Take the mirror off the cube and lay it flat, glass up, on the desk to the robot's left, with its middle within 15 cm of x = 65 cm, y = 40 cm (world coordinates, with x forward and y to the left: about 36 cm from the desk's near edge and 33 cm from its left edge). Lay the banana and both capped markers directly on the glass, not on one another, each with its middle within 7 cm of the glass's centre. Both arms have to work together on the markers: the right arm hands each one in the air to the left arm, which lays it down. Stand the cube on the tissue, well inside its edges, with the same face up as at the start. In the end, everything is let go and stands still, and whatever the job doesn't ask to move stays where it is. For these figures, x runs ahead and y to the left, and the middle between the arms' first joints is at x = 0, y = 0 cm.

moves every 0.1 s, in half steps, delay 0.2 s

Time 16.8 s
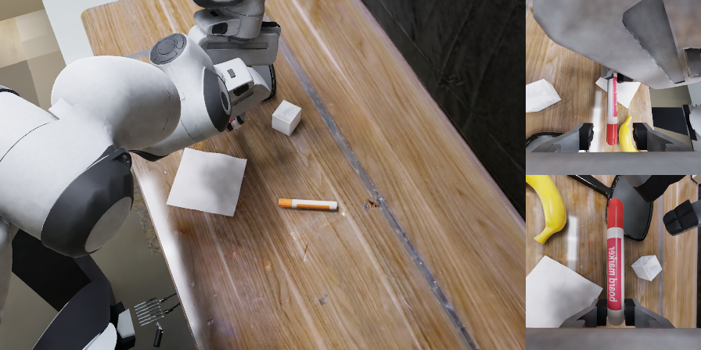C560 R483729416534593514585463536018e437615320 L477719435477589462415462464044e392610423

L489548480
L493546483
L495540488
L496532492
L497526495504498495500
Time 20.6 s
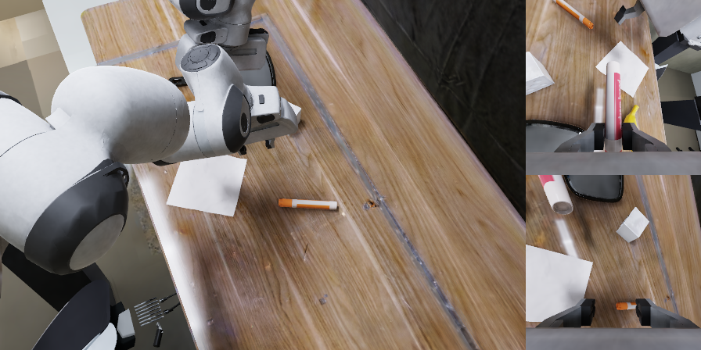C560 R494729399530596501596470500046e437612316 L471730443478591464413465464017e392612426

R542530473506590514500 L516536595504520480490
R543536476506590514500 L525546596504522480490
R545540476508590515500 L526552592504522480490
R546542479508590513500 L526554590502522480490e506556567
R547542477511590512500 L525554581502518482490e501558571
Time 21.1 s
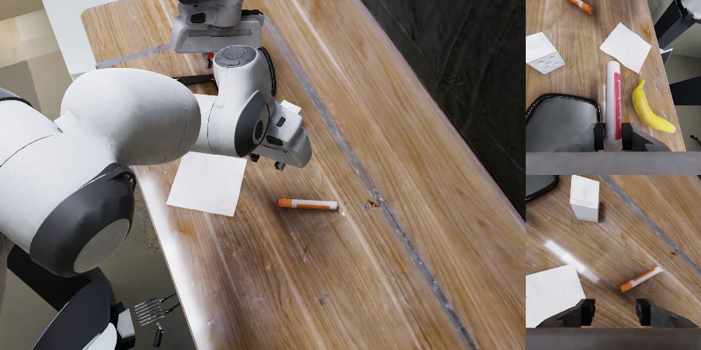C560 R500731392517598491584480449046e439613316 L469732460484594469407475472017e391614431

R547542477511592512500 L525552573499516483490
R547544477512592510500 L525550560498512485490
R547544477512592508500 L526548550498512487490
R546548479513586506500 L525544535497508489490e494554559
R543550482513582504500 L523542526497508491490e490552558
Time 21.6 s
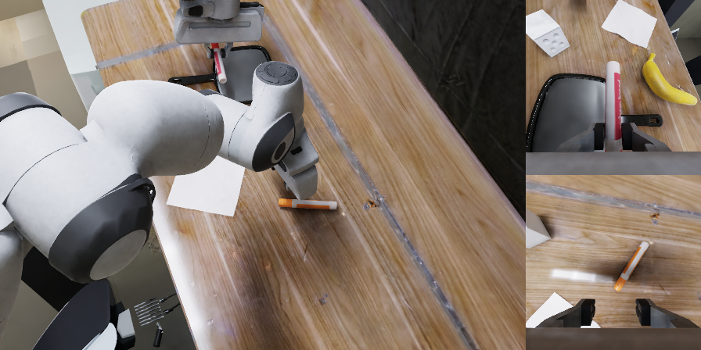C560 R507736387505600492544491411046e443617316 L470739472490596474403485481017e390620439

R540552487514568502500 L521538521496504492490
R534554492512556502500 L519536520
R526554496508540500500 L519534514
R519552500506528500500 L518532510e491544543
R515550505504518499500 L519532508e488544546
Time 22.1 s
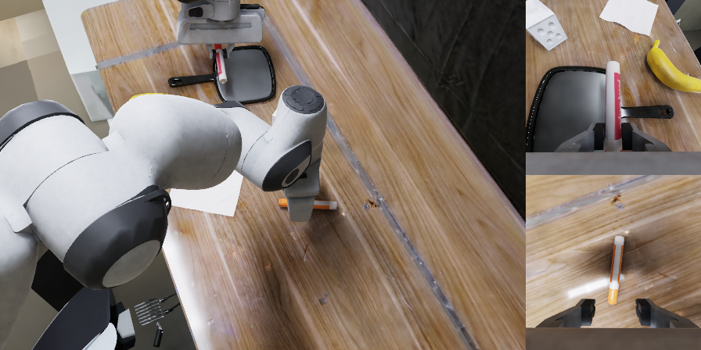C560 R513743383500600498502498400046e447621316 L471743476492596474402488486017e389624445

R513546506503512499500 L516532509
R513536506503508499500 L515528511497494497490
R513528506503506499500 L515524511497494497490
R511520505 L516518509
R510516507 L516516509
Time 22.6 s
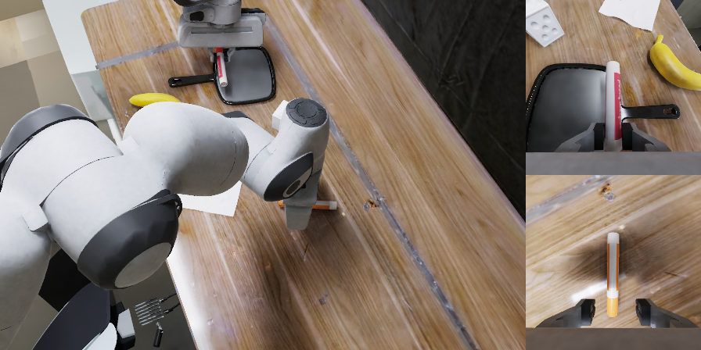C560 R513748382499600499494499400046e449624317 L472746476492596474402488487017e387627449

R511516505 L514514509
R509516505 L514516509
R507516504 L512516508
R506512502 L508512507
R506506502 L505508504
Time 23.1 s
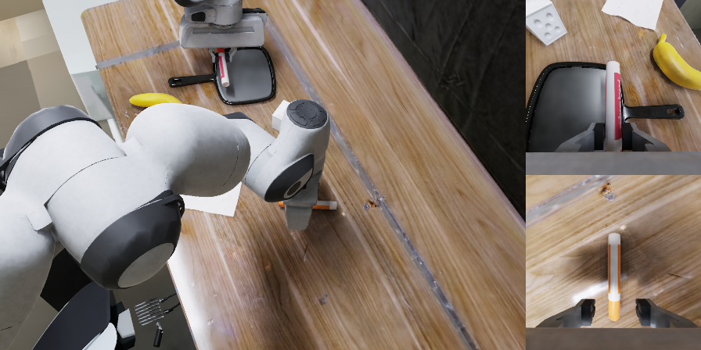C560 R514749383499600500493500400046e450625318 L473747476493596474402489486017e387629450

R504500499
hold
R501496498 L499494497
L499494497
R496498499 L496496499
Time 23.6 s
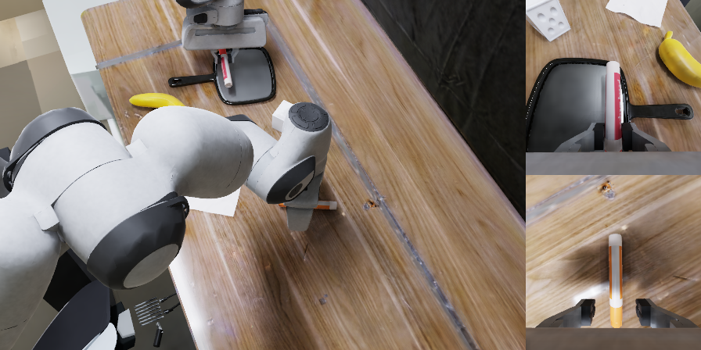C560 R515751383500600500492500400046e451627318 L474749477494596472402490485017e387631451

R496498499 L496496499
R496498499 L496496499
R496498499 L496496499
R496498499 L496496499
R496498499 L496496499
R496508499 L496508499
R498518499 L496520499
R499524497500498500493 L496526499
R499530497500500500493 L496534499e496526520
R502528501 L501534498e495530524
R504526501 L503534497
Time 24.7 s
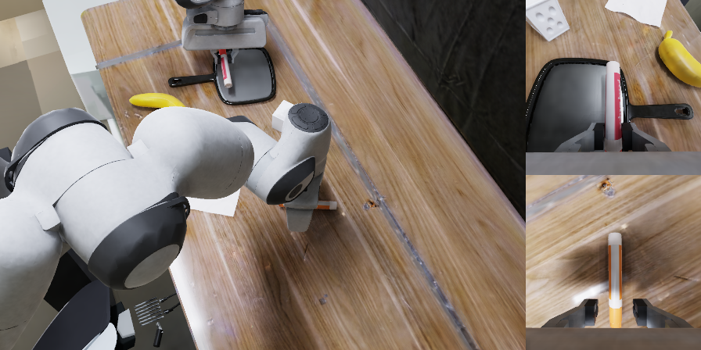C560 R515752383499600500492500400037e451627318 L473750477493596473402489485017e387631452

R506522502 L505530497
R508518502 L506526500
R508516502 L508524500
R510516503 L510522501e488532526
R510514503501500498490 L510518501e488530524
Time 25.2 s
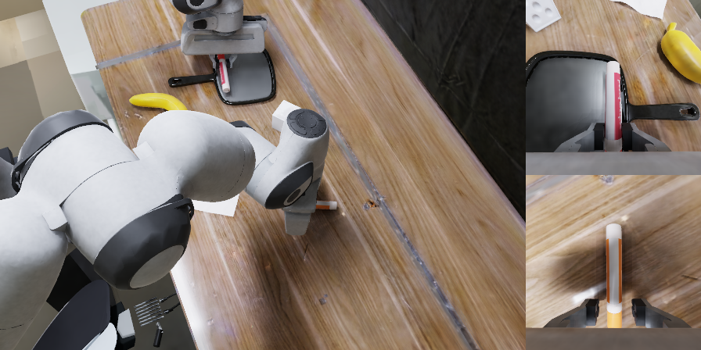C560 R514755383499600500492500400037e452629319 L472753477492596474402488486017e387634454

R510512503501500498490 L510516501
R511510504501500498495 L510514503
R512508502499500497507 L510514503
R512508502 L510512501
R510508501 L508512500
